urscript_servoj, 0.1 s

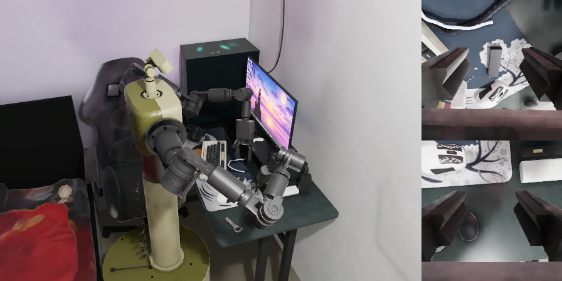R joints -36 44 46 -100 84 90 -37, 416 -255 155, 7 43 -90, 99 -17 0, 50. L joints -142 -110 131 -53 -41 97 -91, 467 41 106, -16 -32 -93, 68 -73 13, 54. Camera -292 -1392 1320, 31 77 -56, 93 -37 0
servoj([-0.6341, 0.7749, 0.8018, -1.7381, 1.4656, 1.5726, -0.6529]) # right
rq_move(90) # right
servoj([-2.4759, -1.9245, 2.2796, -0.9324, -0.7127, 1.6863, -1.5844]) # left
rq_move(79) # left

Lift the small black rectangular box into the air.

rq_move(83) # right
servoj([-2.4063, -1.9438, 2.2212, -0.8690, -0.7239, 1.6064, -1.6866]) # left
rq_move(72) # left
